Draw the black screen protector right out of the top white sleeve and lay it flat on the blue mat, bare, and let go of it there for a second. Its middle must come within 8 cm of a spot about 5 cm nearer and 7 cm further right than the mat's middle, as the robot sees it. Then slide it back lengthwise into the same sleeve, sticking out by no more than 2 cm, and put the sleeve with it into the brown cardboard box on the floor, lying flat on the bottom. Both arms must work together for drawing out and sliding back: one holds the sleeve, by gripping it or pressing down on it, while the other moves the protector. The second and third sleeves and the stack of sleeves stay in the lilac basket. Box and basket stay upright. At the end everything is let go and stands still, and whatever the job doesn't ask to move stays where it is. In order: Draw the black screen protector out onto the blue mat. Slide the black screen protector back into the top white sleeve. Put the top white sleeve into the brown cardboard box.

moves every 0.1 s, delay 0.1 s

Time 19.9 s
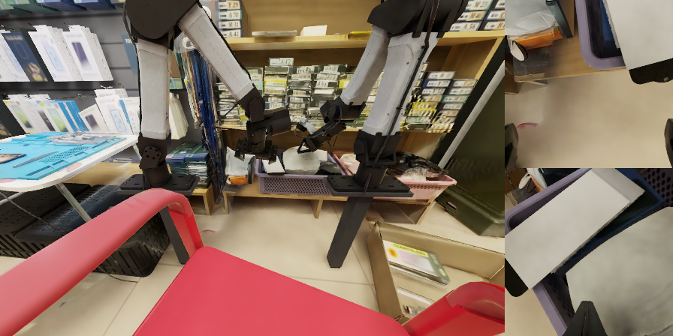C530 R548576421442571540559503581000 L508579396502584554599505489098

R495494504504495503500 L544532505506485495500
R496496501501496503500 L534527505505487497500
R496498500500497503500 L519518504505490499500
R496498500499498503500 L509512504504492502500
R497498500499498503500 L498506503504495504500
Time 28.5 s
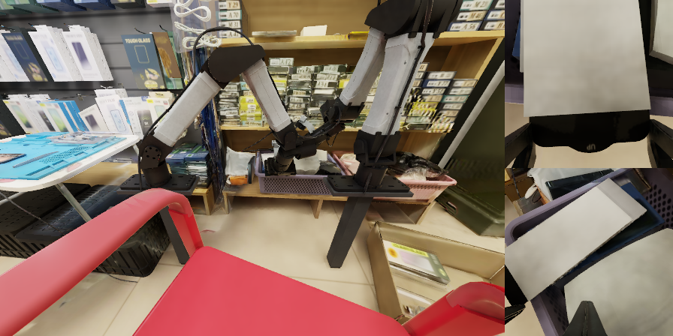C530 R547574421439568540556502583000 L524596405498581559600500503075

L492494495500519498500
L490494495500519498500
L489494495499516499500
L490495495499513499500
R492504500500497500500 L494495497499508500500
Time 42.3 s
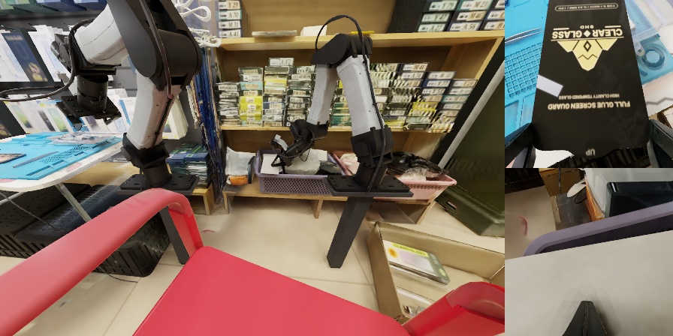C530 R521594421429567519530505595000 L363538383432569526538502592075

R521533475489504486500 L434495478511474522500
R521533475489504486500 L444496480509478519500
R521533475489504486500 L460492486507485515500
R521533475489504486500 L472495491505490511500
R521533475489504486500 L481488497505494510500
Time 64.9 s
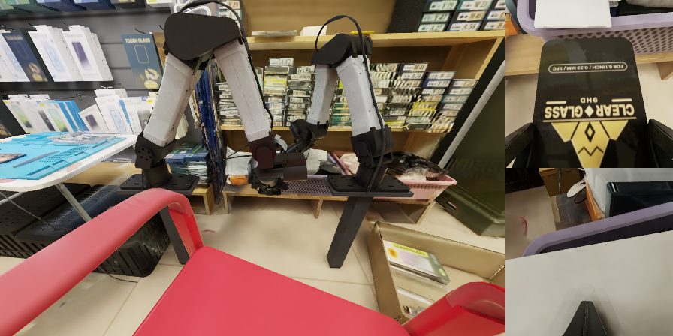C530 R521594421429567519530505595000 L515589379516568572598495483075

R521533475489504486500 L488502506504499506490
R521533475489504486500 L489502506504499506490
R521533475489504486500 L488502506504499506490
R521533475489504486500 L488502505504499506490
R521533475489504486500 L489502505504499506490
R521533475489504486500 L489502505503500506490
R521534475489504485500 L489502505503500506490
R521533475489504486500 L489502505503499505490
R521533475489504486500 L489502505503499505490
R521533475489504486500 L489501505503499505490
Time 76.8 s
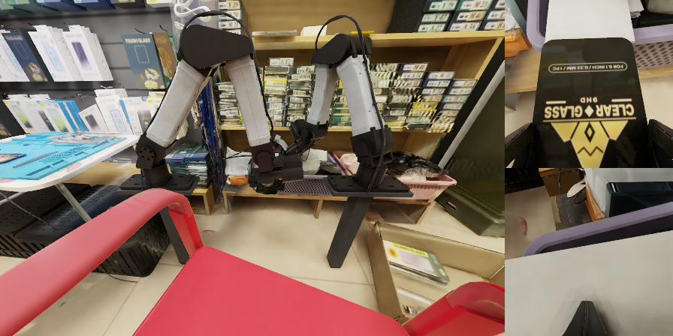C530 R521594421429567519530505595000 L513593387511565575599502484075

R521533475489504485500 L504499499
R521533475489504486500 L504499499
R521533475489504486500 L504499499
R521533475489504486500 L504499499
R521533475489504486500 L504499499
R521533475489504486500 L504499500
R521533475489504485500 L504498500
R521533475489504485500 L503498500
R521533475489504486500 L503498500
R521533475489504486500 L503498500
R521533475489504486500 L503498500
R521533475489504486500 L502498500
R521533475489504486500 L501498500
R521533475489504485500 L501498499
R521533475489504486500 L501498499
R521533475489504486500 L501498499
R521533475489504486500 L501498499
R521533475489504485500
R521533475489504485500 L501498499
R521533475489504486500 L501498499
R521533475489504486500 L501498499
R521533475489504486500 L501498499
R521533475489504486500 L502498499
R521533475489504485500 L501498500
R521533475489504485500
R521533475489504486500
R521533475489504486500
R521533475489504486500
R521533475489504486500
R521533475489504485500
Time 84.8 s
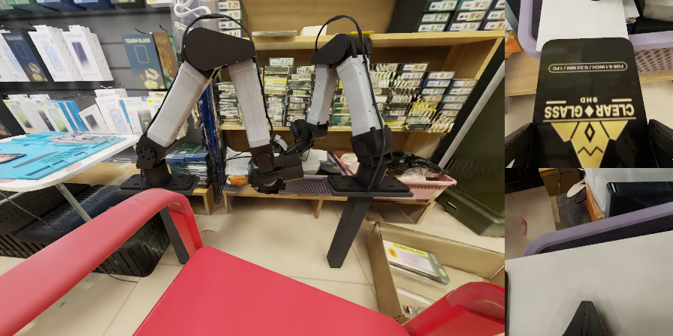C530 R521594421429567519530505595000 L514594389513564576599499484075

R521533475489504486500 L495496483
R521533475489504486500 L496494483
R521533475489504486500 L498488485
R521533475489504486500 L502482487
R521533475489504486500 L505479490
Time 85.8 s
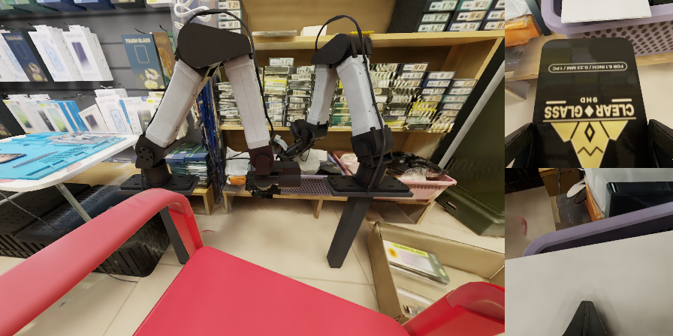C530 R521594421429567519530505595000 L509594383507567574599505485075

R521533475489504486500 L514482495501501494490
R521533475489504486500 L515482496501501494490
R521533475489504486500 L515482496501501494490
R521533475489504486500 L515482496501501494490
R521533475489504486500 L515482496501501494490
R521533475489504485500 L515482496501501494490
R521533475489504486500 L514484496501501494490
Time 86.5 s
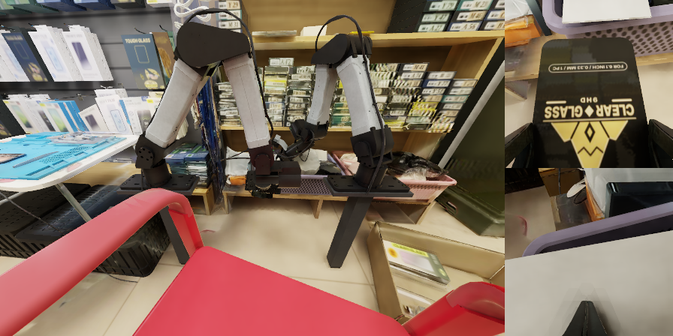C530 R521594421429567519530505595000 L509593383508567574599505485075

R521533475489504486500 L510489498501500496490
R521533475489504486500 L503495500
R521533475489504486500
R521533475489504485500
R521533475489504485500
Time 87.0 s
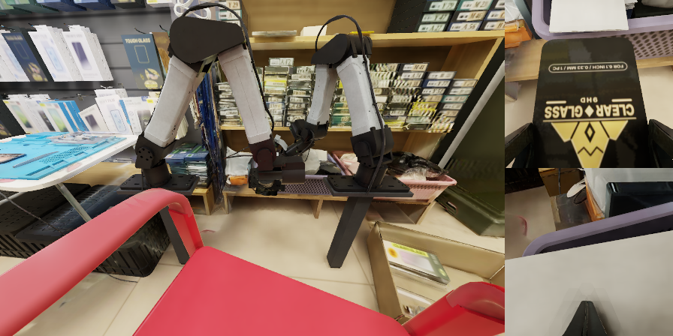C530 R521594421429567519530505595000 L512590382511566574599501485075

R521533475489504486500
R521533475489504486500
R521533475489504486500 L501500502
R521533475489504486500 L502502504
R521533475489504486500 L502504506
R521533475489504486500 L502506507
R521533475489504485500 L502508507501502500490
R521533475489504486500 L501509509
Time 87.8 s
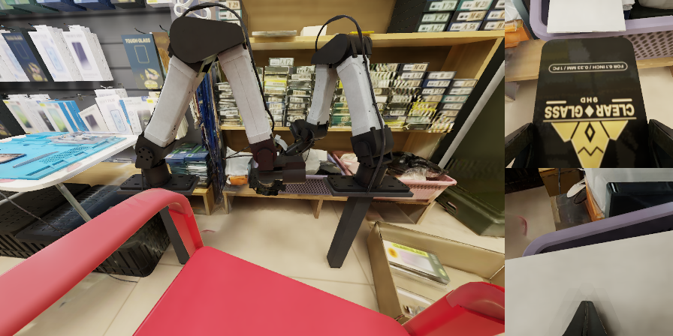C530 R521594421429567519530505595000 L513590382512566574599499484075

R521533475489504486500 L499511509
R521533475489504486500 L495512508
R521533475489504486500 L493512507501500503490
R521533475489504486500 L492512506501500504490
R521533475489504485500 L491512505501500504490
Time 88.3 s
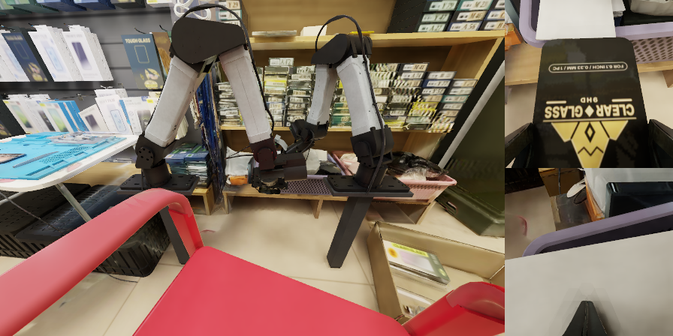C530 R521594421429567519530505595000 L515590383514566574599497484075

R521533475489504486500 L491512505501500504490
R521533475489504486500 L492511504501500504490
R521533475489504486500 L491511504501500504490
R521533475489504486500 L491511504501500504490
R521533475489504486500 L492511504501500503490
R521533475489504486500 L492511504501500503490
R521533475489504486500 L492511504501500504490
R521533475489504485500 L491511504501500504490
R521533475489504486500 L491511504501500504490
R521533475489504486500 L492510504501500504490
R521533475489504486500 L492510504501500504490
R521533475489504486500 L492510504501500503490
R521533475489504485500 L492510504501500503490
R521533475489504485500 L492510504501500503490
R521533475489504486500 L491510504501500504490
R521533475489504486500 L491510505501500504490
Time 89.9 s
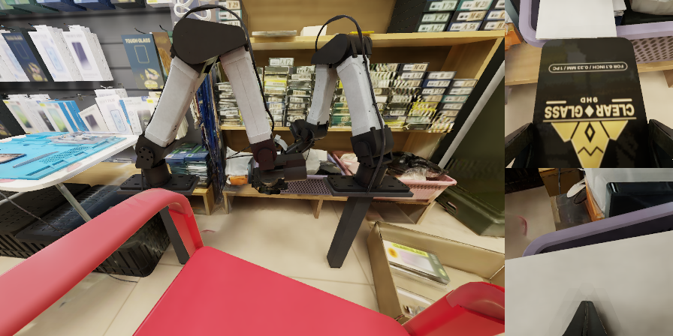C530 R521594421429567519530505595000 L515590383514566574599497483075

R521533475489504485500 L492509504500500504490
R521533475489504486500 L493507504
R521533475489504486500 L494507503
R521533475489504486500 L494507503
R521533475489504486500 L494507502
R521533475489504486500 L495507502
R521533475489504485500 L494507502
R521533475489504486500 L494507502
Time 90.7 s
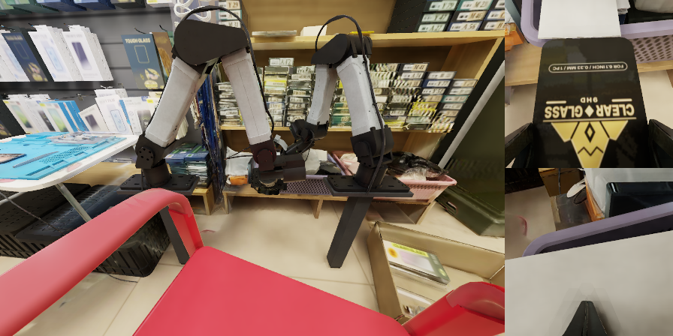C530 R521594421429567519530505595000 L515591384513566574599499483075

R521533475489504486500 L495507502
R521533475489504486500 L495507502
R521533475489504485500 L495507502
R521533475489504486500 L495507502
R521533475489504486500 L495507502
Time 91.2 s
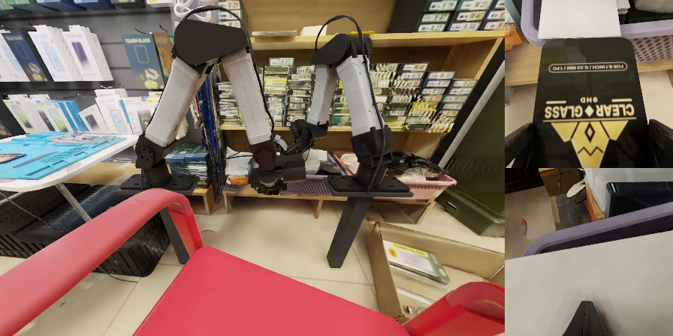C530 R521594421429567519530505595000 L515591384513566574599499483075

R521533475489504486500 L495506502
R521533475489504485500 L496504501
R521533475489504485500 L498502501
R521533475489504486500
R521533475489504486500
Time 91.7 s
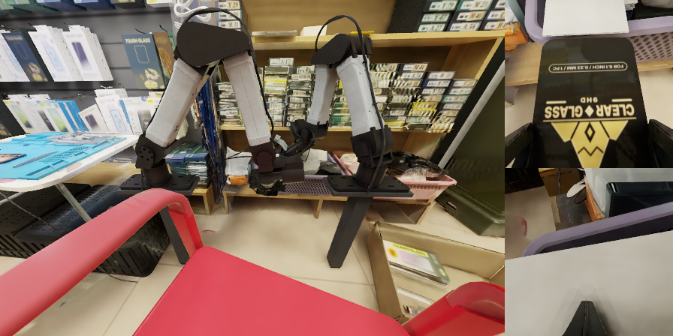C530 R521594421429567519530505595000 L513592384512566574599501483075

R521533475489504486500
R521533475489504485500
R521533475489504486500 L499501501
R521533475489504486500 L499501503
R521533475489504485500 L500501504
R521533475489504486500 L500501504
R521533475489504486500 L501501504500500499490
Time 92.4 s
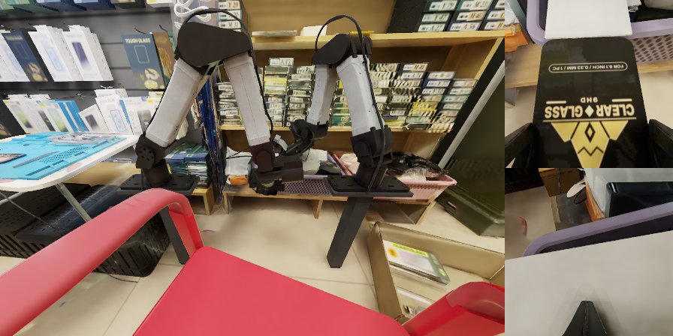C530 R521594421429567519530505595000 L513593386511566574599501484075

R521533475489504486500 L502501504
R521533475489504485500 L502501504
R521533475489504485500 L502500504
R521533475489504486500 L501500503
R521533475489504486500
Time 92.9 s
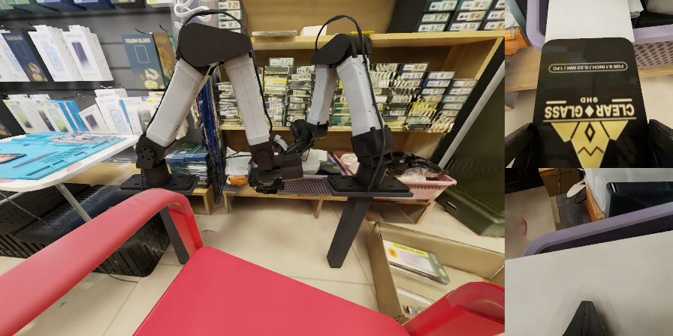C530 R521594421429567519530505595000 L513593388512566575599501484075

R521533475489504486500
R521533475489504486500 L502500499
R521533475489504485500 L502500499
R521533475489504485500 L502500499
R521533475489504486500
R521533475489504486500
R521533475489504485500
R521533475489504485500
R521533475489504486500
R521533475489504486500
R521533475489504486500
R521533475489504486500
R521533475489504486500
R521533475489504485500 L501500498
R521533475489504485500 L501499496
R521533475489504486500 L501499496
R521533475489504486500 L501499497
R521533475489504486500 L501499498
R521533475489504485500 L501499498
R521533475489504485500 L501499498
R521533475489504486500 L501499498
R521533475489504486500 L501499498
R521533475489504486500 L501499499
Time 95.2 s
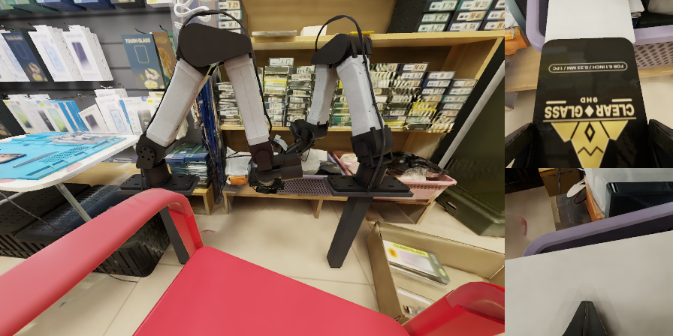C530 R521594421429567519530505595000 L513593388512566574599500484075

R521533475489504486500
R521533475489504485500
R521533475489504486500
R521533475489504486500
R521533475489504485500 L500500500
R521533475489504485500 L501500501
R521533475489504486500
R521533475489504486500
R521533475489504485500
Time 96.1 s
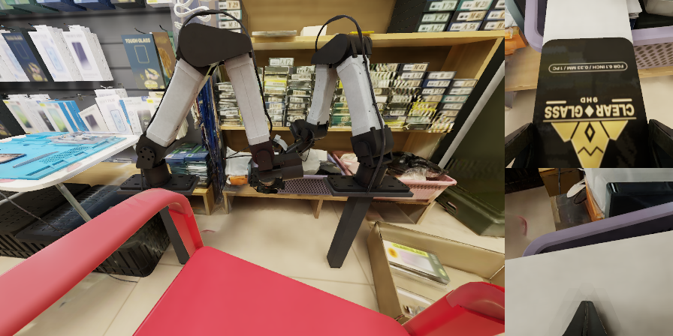C530 R521594421429567519530505595000 L514593388512566574599500484075

R521533475489504485500
R521533475489504486500
R521533475489504486500
R521533475489504485500
R521533475489504485500
R521533475489504486500 L499502501
R522533475489504485500 L500503501
R521533475489504486500 L500503501
R521533475489504486500 L500504500
R521533475489504485500 L501503500
R521533475489504485500 L502504500
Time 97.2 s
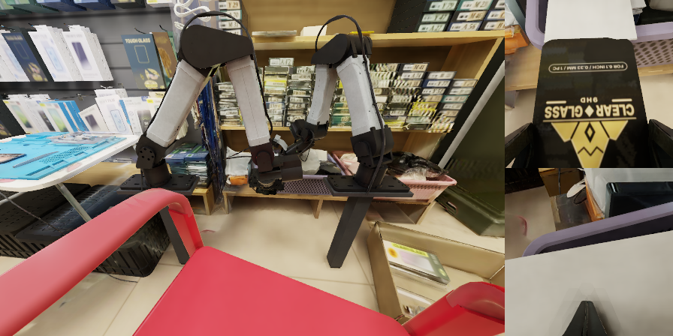C530 R521594421429567519530505595000 L513594388511566574599501484075

R521533475489504486500 L502503500
R521533475489504486500 L502503500
R521533475489504485500 L501503500
R521533475489504485500 L501503501
R521533475489504486500 L501503503
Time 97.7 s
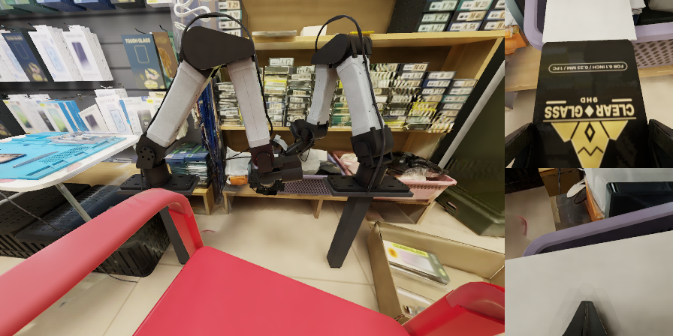C530 R521594421429567519530505595000 L513594388512565575599501484075

R521533475489504486500 L501503505
R521533475489504485500 L501503505
R521533475489504485500 L500503504
R521533475489504486500 L499503503
R521533475489504486500 L499503502
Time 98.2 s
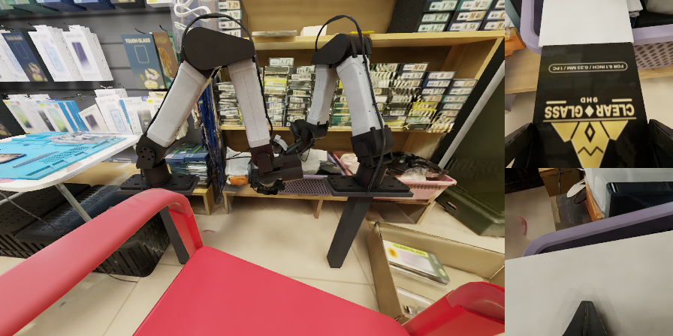C530 R521594421429567519530505595000 L514594389512565575599500484075

R521533475489504486500 L499503502
R521533475489504486500 L499502502
R521533475489504485500 L499503502
R521533475489504485500 L499502502
R521533475489504486500 L499502502
R521533475489504486500 L499503502
R521533475489504486500 L499502502
R521533475489504486500 L499502502
R521533475489504485500 L499503502
R521533475489504486500 L499503502
R521533475489504486500 L499503502
R521533475489504486500 L499503502
R521533475489504485500 L499502502
R521533475489504485500 L499502502
R521533475489504486500 L498502501
R521533475489504486500 L498502501
R521533475489504486500 L498502500
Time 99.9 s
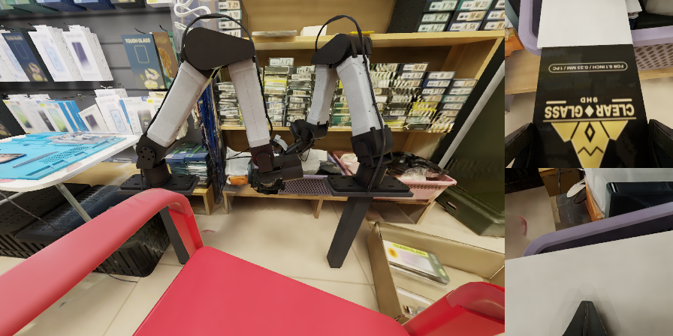C530 R521594421429567519530505595000 L514594389513565575599500484075

R521533475489504485500 L498502500
R521533475489504486500 L498502500
R521533475489504486500 L498502500
R521533475489504486500 L498502500
R521533475489504485500 L498501503501499500490
R521533475489504486500 L499500505
R521533475489504486500 L499499510504499500490
R521533475489504486500 L500497514505499500490
R521533475489504485500 L502497520506499500490
R521533475489504486500 L502497523505500500490
R521533475489504486500 L503497524505500500490
